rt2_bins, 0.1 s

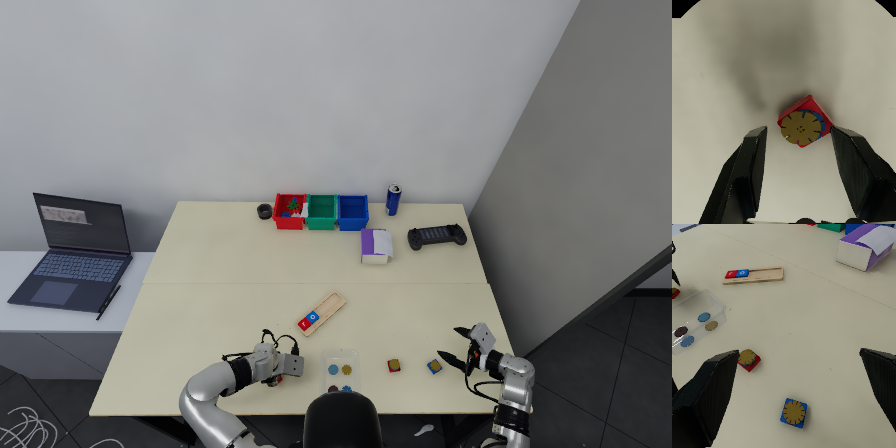R 289 -289 157, 60 68 -41, 71 -69 -11, 84. L 262 181 26, 5 -1 -100, -100 6 -5, 45. Camera -48 17 1029, 65 -2 -76, -3 -100 0

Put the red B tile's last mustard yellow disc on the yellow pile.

0 128 128 128 128 128 128 0 128 128 128 128 128 128 116
